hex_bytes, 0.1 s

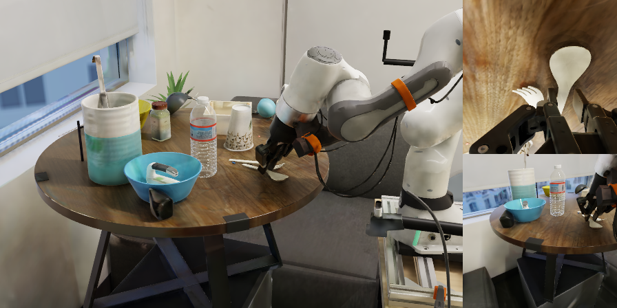R 88 569 1243, -30 90 32, -73 1 -69, 27. Camera 590, 0 39 92, 100 0 0

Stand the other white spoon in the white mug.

7FA8047F9800800800B1B
